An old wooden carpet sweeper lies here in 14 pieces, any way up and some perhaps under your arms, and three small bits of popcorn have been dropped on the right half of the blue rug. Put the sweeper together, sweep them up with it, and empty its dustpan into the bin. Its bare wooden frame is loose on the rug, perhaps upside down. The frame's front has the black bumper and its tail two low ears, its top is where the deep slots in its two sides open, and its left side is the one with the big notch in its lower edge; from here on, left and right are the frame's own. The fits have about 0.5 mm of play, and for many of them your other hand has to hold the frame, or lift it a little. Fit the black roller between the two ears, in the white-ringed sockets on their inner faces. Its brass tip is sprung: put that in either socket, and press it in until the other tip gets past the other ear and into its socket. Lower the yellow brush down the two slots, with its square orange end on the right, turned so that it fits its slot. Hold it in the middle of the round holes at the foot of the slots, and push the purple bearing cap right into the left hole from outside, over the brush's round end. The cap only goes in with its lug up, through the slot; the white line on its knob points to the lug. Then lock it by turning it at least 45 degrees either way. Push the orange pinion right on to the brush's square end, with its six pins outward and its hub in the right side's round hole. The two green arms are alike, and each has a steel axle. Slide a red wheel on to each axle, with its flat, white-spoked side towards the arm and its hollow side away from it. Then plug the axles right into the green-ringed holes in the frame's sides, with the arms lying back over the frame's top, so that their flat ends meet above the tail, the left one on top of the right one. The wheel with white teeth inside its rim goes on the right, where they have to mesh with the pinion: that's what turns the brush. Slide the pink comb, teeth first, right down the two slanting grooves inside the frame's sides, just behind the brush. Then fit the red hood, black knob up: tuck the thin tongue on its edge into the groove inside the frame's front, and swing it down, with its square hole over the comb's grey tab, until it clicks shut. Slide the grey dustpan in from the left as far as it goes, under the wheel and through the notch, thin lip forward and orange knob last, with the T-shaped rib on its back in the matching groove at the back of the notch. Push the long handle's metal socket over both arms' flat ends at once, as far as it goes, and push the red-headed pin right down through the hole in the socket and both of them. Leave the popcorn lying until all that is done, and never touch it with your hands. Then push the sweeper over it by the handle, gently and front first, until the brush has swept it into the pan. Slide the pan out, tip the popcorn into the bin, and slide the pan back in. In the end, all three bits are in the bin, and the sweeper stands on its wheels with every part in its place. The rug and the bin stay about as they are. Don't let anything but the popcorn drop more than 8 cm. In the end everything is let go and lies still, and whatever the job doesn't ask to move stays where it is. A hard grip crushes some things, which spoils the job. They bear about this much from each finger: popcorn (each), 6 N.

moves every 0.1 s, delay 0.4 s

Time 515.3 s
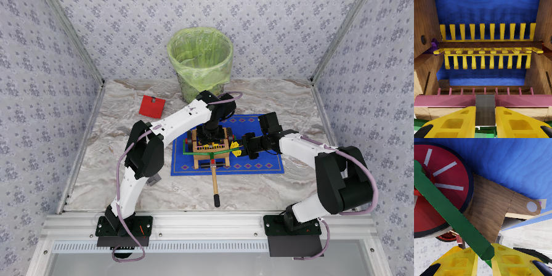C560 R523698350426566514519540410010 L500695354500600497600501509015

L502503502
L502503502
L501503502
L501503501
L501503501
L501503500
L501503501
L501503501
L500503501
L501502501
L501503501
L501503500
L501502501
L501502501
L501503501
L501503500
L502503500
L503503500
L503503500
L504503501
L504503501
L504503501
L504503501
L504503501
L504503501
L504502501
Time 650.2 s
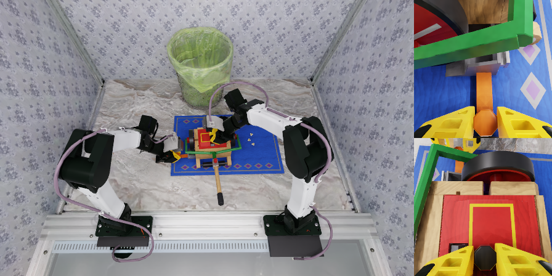C560 R501695363436577496492498600017 L468711350570571504507498400017

L505496500498500496490
L505496500498500496490
L504496500498500496490
L504496500498500496490
L504496500498500496490
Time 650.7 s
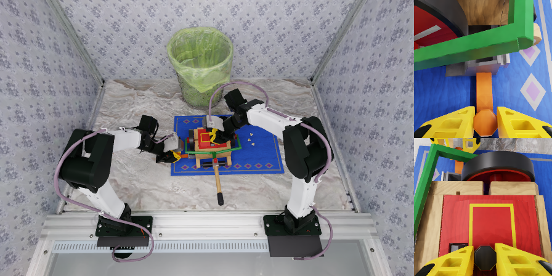C560 R501695363436577496492498600017 L468711350570571504507498400017

L504496500498500496490
L504496500499500496490
L504496500499500496490
L504496500498500496490
L504496499498500497490
L501497500
L498498501499500498490
L495498502
L494499502500500499490
L495499501500500499514
L495499501
L495499501
L495496502502500500490
L495495503502500500490
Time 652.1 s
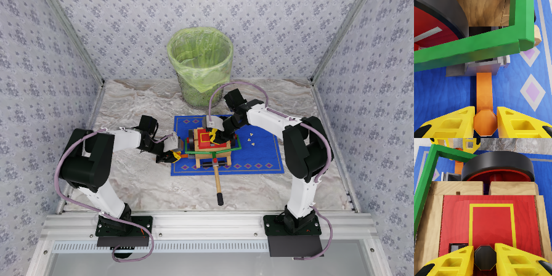C560 R501695363436577496492498600017 L468711350571570503507497400017

L495495503502500500494
L495495502
L497495502
L499495502503501500500
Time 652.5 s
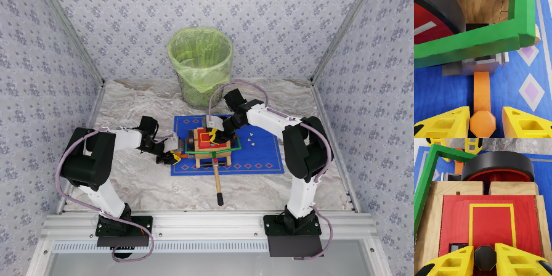C560 R501695363436577496492498600017 L468712349571570502507496400023

L499495503504501495500
L498495503505500490500
L497496502505499485500
L498498500505500483500
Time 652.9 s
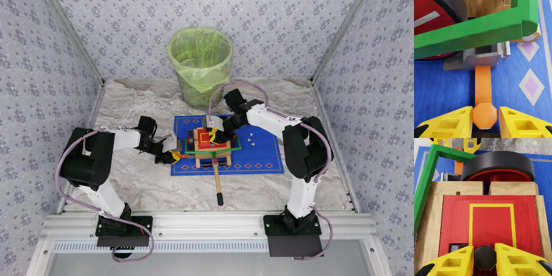C560 R501695363436577496492498600017 L467712349571570502508495400020

L502499501505501487500
L504500502505501491500
L504503501504501495481
L503505499502501497481
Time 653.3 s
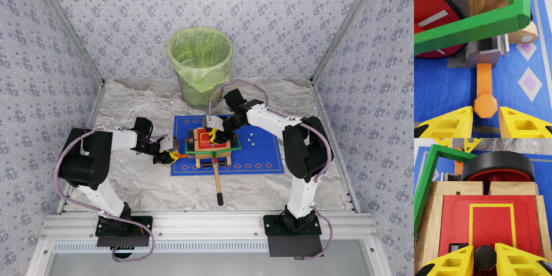C560 R501695363436577496492498600017 L465711349577564504509495401020

L502505500501501498485
L502505500501501499485
L502505500501501499485
L502505499
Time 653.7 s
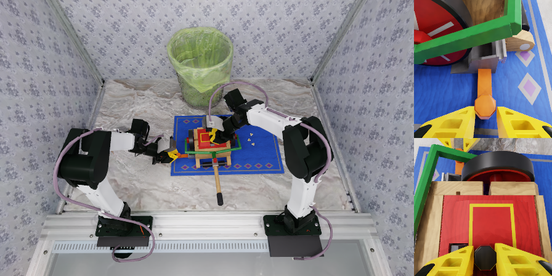C560 R501695363436577496492498600017 L465710350582557506509498400016

L501504500
L501504500
L501504500
L501504500
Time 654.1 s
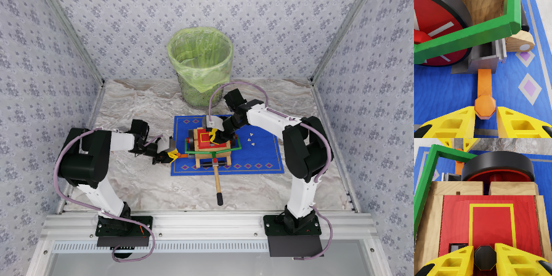C560 R500695363436577496492498600017 L465710350583556506509498400016

L500504500
L501504500
L501504500
L500504500
L501504500
L501504500
L501505500
L500504500
L504504499
L507503498500501502490
L510503499
L513503499
L518503499
L522503500500502502490
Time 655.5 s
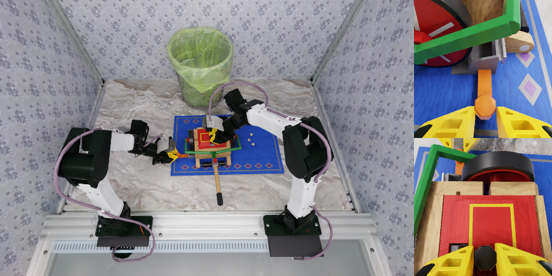C560 R500695363436577496492498600017 L465710350583555507509499400016

L518503499
L515503499
L515503498
L516503498
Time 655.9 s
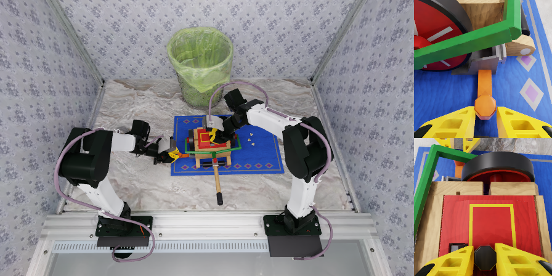C560 R501695363436577496492498600017 L467710350584554507508499400016

L514503498
L511502497500501502490
L510502497
L510502497
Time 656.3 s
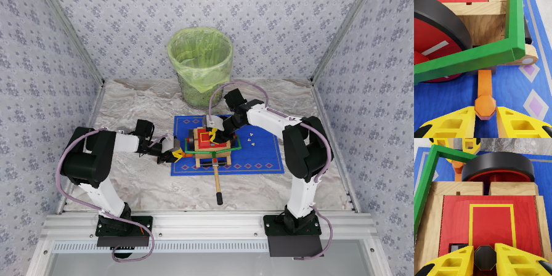C560 R501695363436576496492498600017 L471710351584554506508500400016

L511501497500502501490
L511501497
L509501497
L509501497
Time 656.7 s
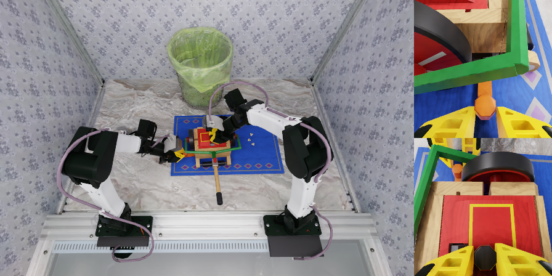C560 R500695363435576496492498600017 L472710351584554506508500400016

L509501497
L509501497
L509501497
L509501497
L509501497
L509501497
L509501497
L509501497
L509501497
L509501497
L509501497
L509501497
L509501497
L506502498
L504502500500500501490
L501503501
L499504502500499502490
L499504502500499502520
L500504501500499502520
L500504501500499502517
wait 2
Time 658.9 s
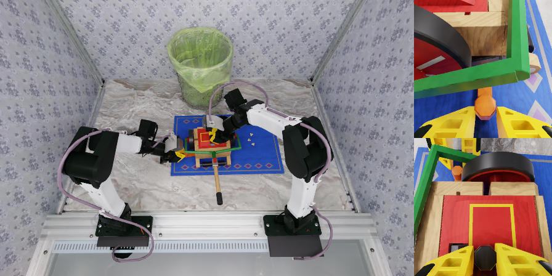C560 R500695363435576496492498600017 L473710351584554506508500400017

hold
hold
hold
hold
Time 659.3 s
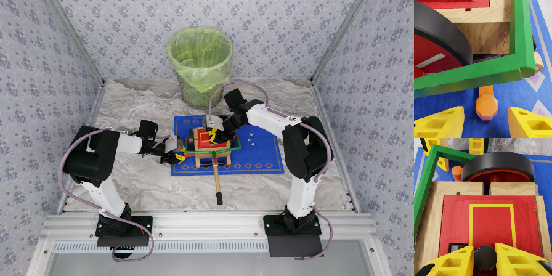C560 R500695363435576496492498600017 L473710351584554507508500400035

hold
hold
hold
hold
L500498500
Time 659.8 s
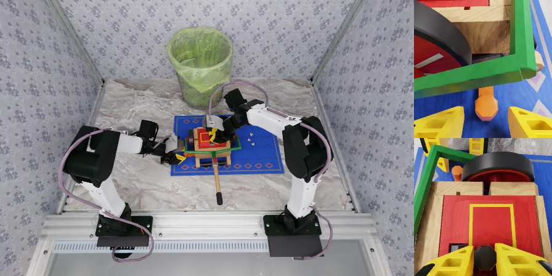C560 R500695363435576496492498600017 L473711351583555507508501400035

L500498500
hold
L500498500
L500498500
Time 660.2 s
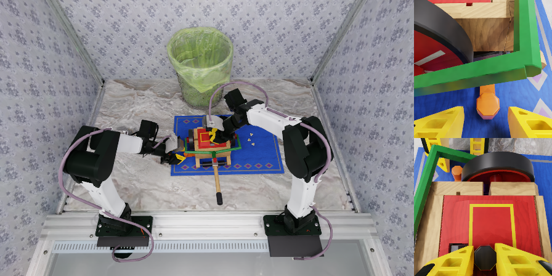C560 R500695363435576496492498600017 L473711351583555507509500400035

L500498500
L494494499
L489491498
L477483498
L467477499
L472480500
L477472502501502499500
L481466501500503500500
L480461503500503501500
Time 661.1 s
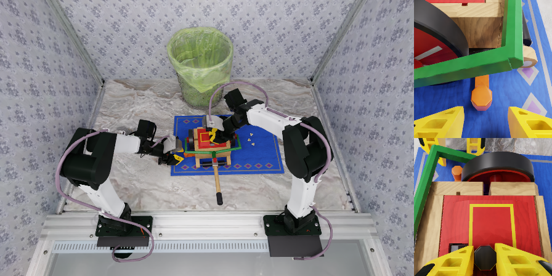C560 R500695363435576496492498600017 L469709350582557507509499400035

L477458505500502503500
L478459503498502505500
L477460502496501507500
L481471499496501506500
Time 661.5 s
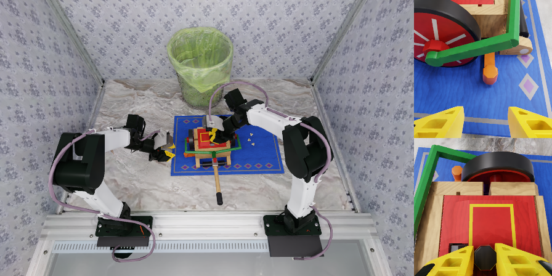C560 R500695363435576496492498600017 L462702352580559508510500401035

L480472499496501507505
L478471499495501509505
L477470503497500509500
R499500498500503499490 L474470505496500510500
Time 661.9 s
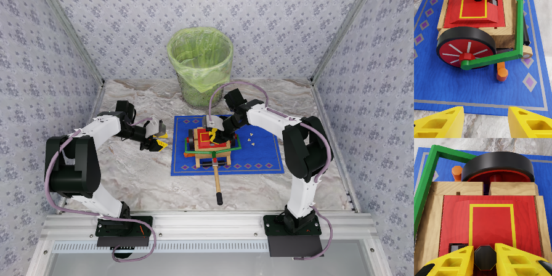C560 R500695363435576496492498600017 L456689357578562509509502400035

R496500496500506499490 L472473503494500510500
R496500496500506499490 L477483501493500508500
R496500498500509499490 L478488501492500508500
R497500500500511499490 L479493499491500507500
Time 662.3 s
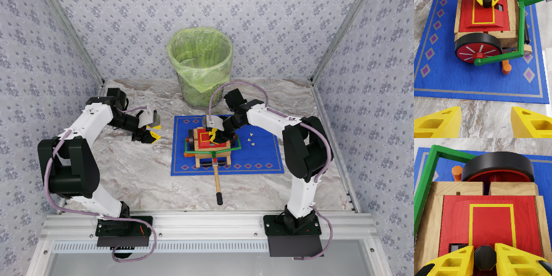C560 R500695363435576496492498600017 L451678359573568509509504400039

R499500502500512499490 L479490502492500507500
R499500503500511498490 L482494501494500506500
R499500504500515498490 L488501498494501504500
R499500505500520498490 L492507496493501502500
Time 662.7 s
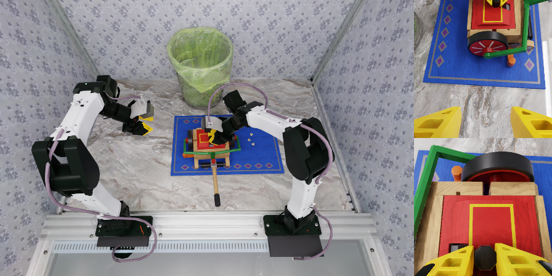C560 R499695362435576498495498600017 L445669362567574510510504401039

R500500506500525498490 L493508498494500501500
R500500509500528499490 L493507500496500500500
R501500511500531499490 L494506501497500500500
R502499513500532499490 L494506501497500500500
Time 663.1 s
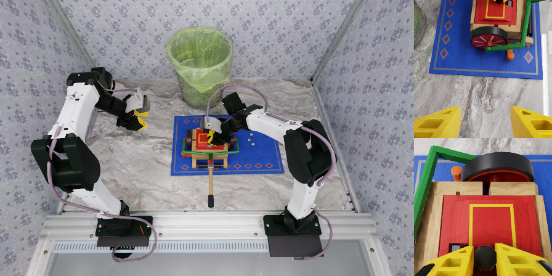C560 R498695361435576502502498600017 L442664363563577508510503401039

R503499515500533499490 L495505501
R504499516500534499490 L497503501
R506499518501534499490
R508499518501535499490
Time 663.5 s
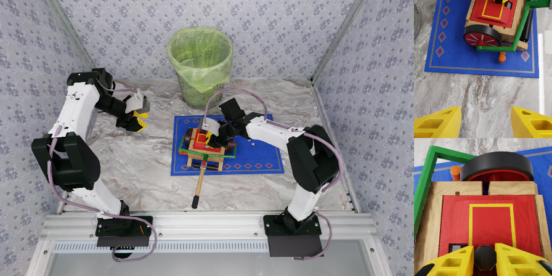C560 R496695360437576514519498598017 L441665362563578506509500400039

R510499518501536499490
R512499519501536499490
R514499520502537499490
R515499520502537499490
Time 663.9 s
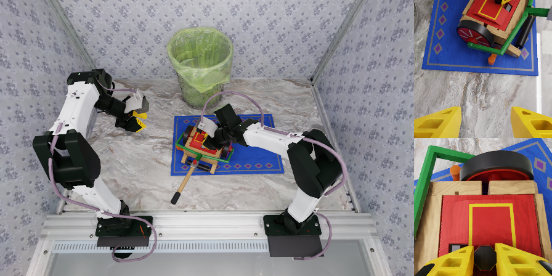C560 R494695360442577526540499592017 L440666363563578505509499400039

R516499520502538499490
R518499522502538499490
R519499523502538499490
R520499525502539499490
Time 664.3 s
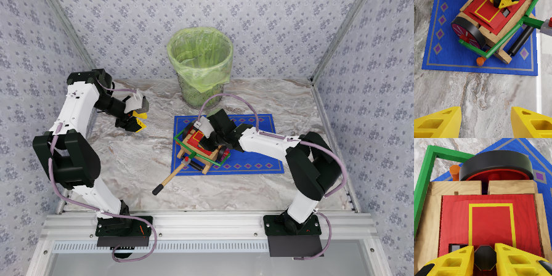C560 R492695361449577538559499581017 L440666362563578505509499400039

R520499525502539499490
R521499524502539498490
R522499523502538498490
R523499523502538498490
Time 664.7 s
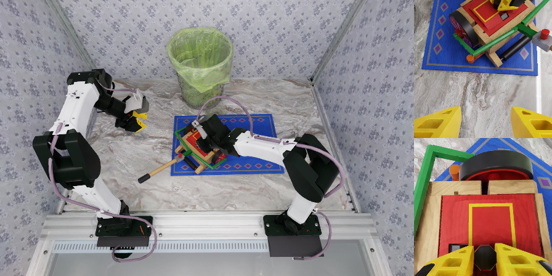C560 R491695361459577548576499565017 L440666362563578505509499400039

R524499522502535498490
R525499521502533498490
R526499519502530498490
R527499519502528498490
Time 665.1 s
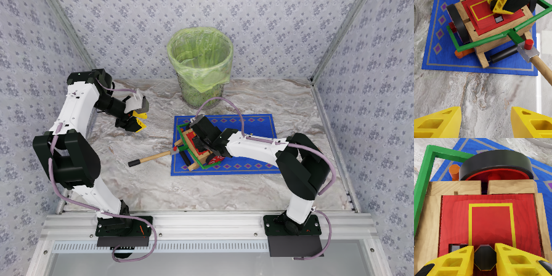C560 R490695363472578556589499546017 L440666362563578505509499400039

R526499517502524498490
R525499516502519498490
R524499515502516498490
R523499514502514497490
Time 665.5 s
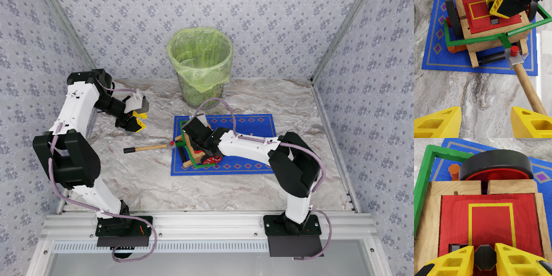C560 R489695364482578560596499529017 L440666362563578505509499400039

R522499514502513497490
R522499514502513497490
R521499513502511497490
R519499512502509498490
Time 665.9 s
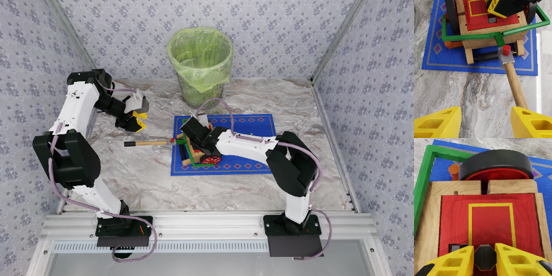C560 R490695365487578561598499522017 L440666362563578505509499400039

R516499511502507498490
R512499508502504498490
R508499506502503498490
R507499506502502498490
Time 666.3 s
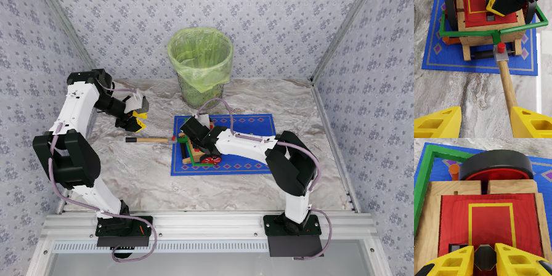C560 R492695366491578562599499516017 L440666362563578505509499400039

R507499506502502498490
R506499505502501498490
R506499505502501498490
R505499505502501498490
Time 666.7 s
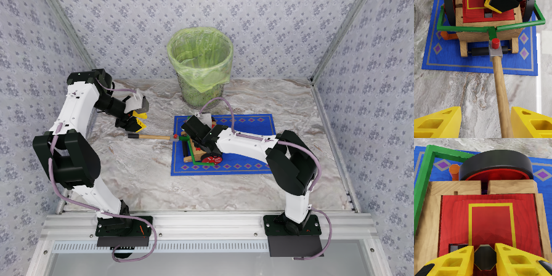C560 R494695367493578562599499513017 L440666362563578505509499400039

R505499504502501498490
R504499504502501498490
R504499503
R503499503
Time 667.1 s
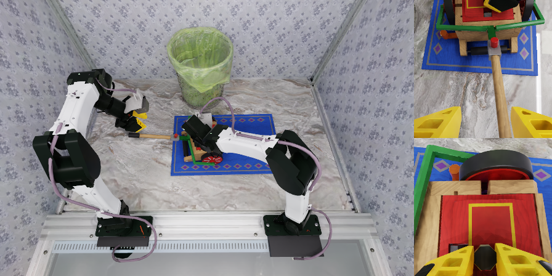C560 R494695367493578562599499512017 L440666362563578505509499400039

R503499502
R502499502
R502499502
R502499502
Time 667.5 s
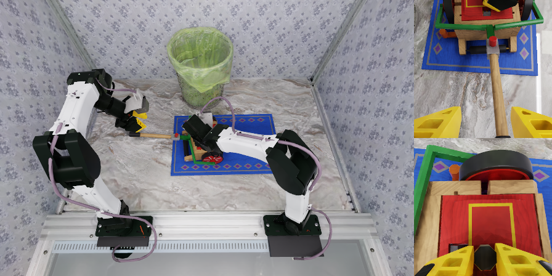C560 R495695368494578563599499511017 L440666362563578505509499400039

R502499501
hold
hold
hold
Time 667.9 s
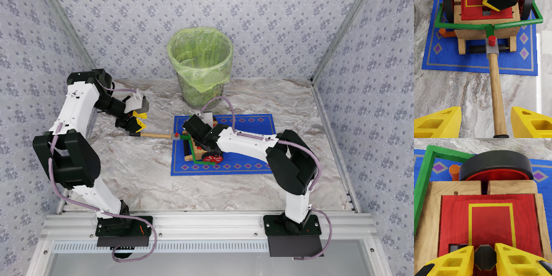C560 R495695368494578563599499511017 L440666362563578505509499400039

hold
hold
hold
hold
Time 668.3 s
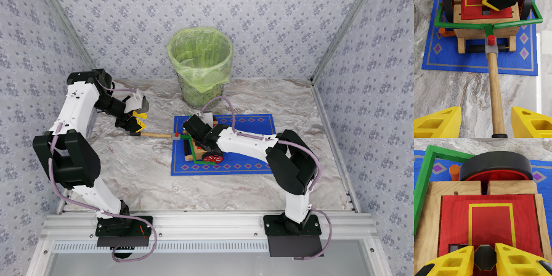C560 R496695368495577563599498511017 L440666362563578505509499400039

hold
hold
hold
hold
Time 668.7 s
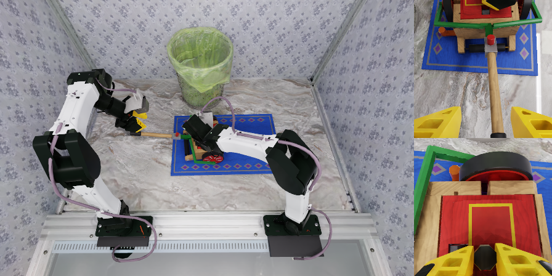C560 R496695368495577564599497510017 L440666362563578505509499400039

hold
hold
R499500500500499500520
R499500499500499500520
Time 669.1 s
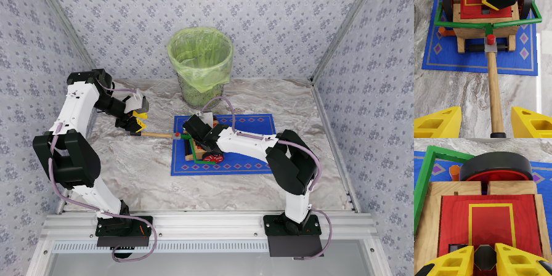C560 R496695368496577564599497511017 L440666362563578505509499400039

R498500499499499501517
R489501494496497505500
R484502491495496506500
R484502491495496506500
R484502491495496506500
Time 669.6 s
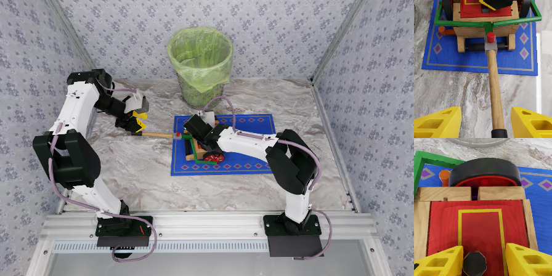C560 R499695370501575567599492508035 L440666362563578505509499400039

R485502492495496506500
R488502494496497506500
R489501495497498505500
R490501495497498504500
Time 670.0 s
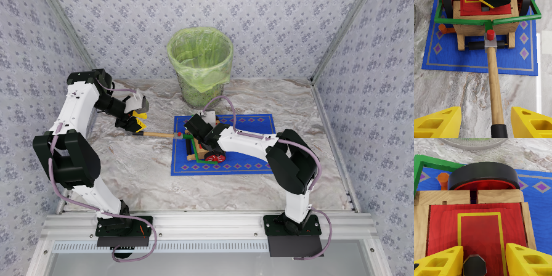C560 R500695371502574567599491507035 L440666362563578505509499400039

R493500495498498503500
R495500497
hold
R502498502
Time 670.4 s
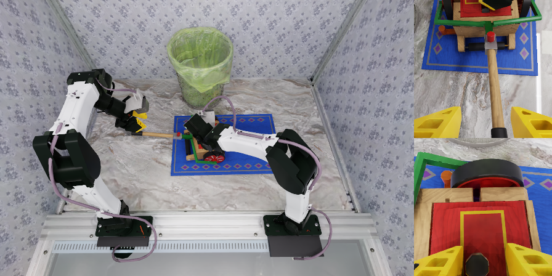C560 R498695370499576565599495508035 L440666362563578505509499400039

R502498502
R502498502
R502498501
R502498501
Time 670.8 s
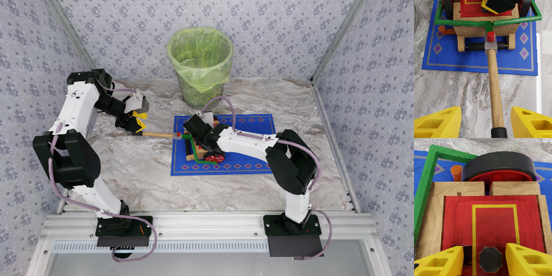C560 R496696369495577563599497511035 L440666362563578505509499400039

R502498501
R502498501
R502498501
R502499501
R502494496
R502490491500500500500
R506481480501499502500
R512472470503498503500
R516473459503498504487
R518480455503499503487
R518491457502500501492
R520500457500501499485
R521503457500502498485
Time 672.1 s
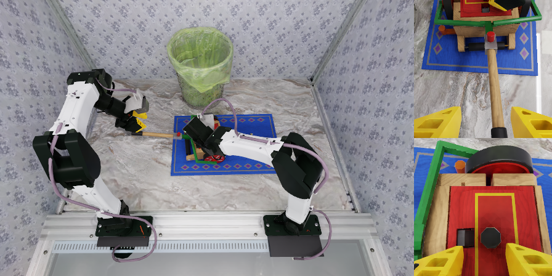C560 R497692363493576564599499512033 L440666362563578505509499400039

R522502456501503498493
R519500468501503498500
R519510473501504498494
R519519477501504498494
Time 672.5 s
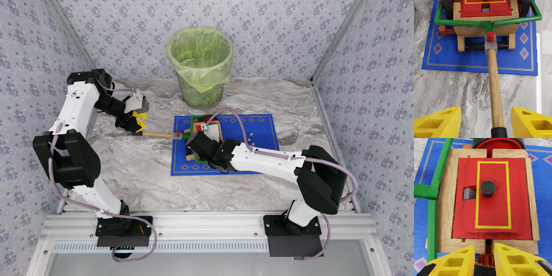C560 R499688349488575565599502515011 L440666362563578505509499400039

R519521479501503498500
R512520486
R506516496503503502500
R504515501504503503500
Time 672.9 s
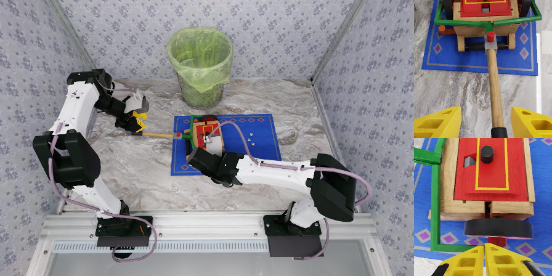C560 R502690338489576564599502515000 L440666362563578505509499400039

R503516501504502502500
R503516501503501501500
R503515502
R504513504
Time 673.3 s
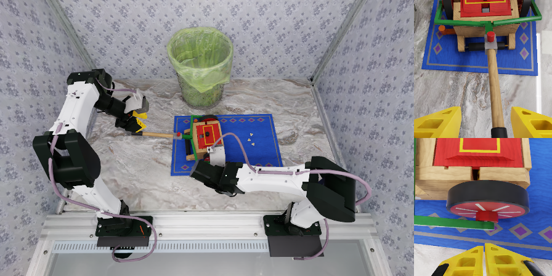C560 R505697333491577563599500514000 L440666362563578505509499400039

R505513505
R506514505
R507515505501501497500
R507515505501501497500
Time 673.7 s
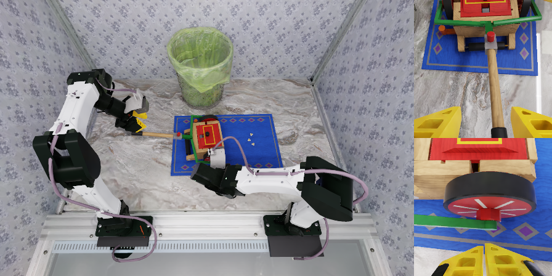C560 R504700333490576564599502513000 L440666362563578505509499400039

R508512505501501497500
R509509504
R509507504
R510507504501501497500
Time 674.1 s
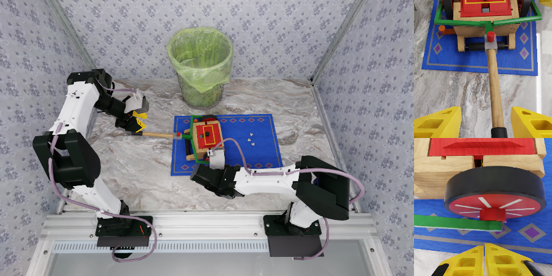C560 R504703333489575565599503513000 L440666362563578505509499400039

R510507504501501497500
R510507504501501497500
R509506503501501497500
R505503502
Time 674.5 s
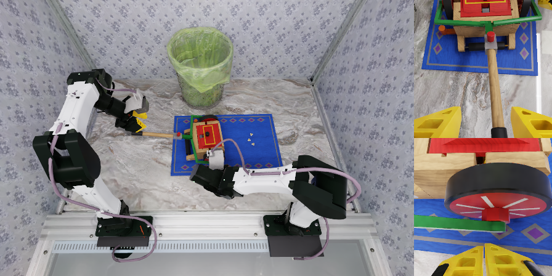C560 R503704333489575565599503513000 L440666362563578505509499400039

R502501501
hold
hold
hold
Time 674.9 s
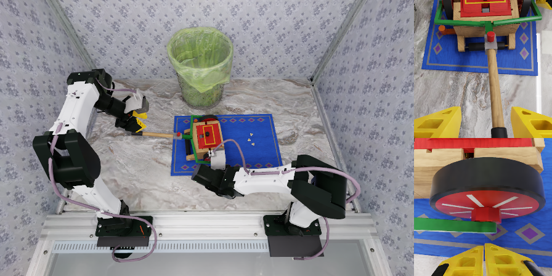C560 R505705334491575565599502512000 L440666362563578505509499400039

hold
R500500502
R500500505
R499500506
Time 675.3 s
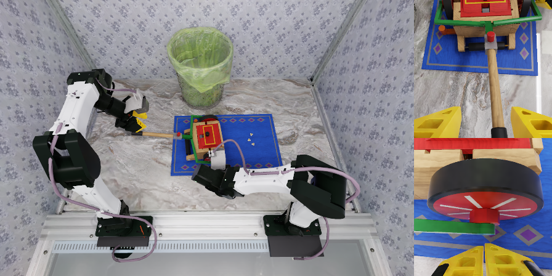C560 R505705334491575566599501512000 L440666362563578505509499400039

R497499506
R496497505501499501500
R495495505
R494494505
R494494505501500502500
R494494506
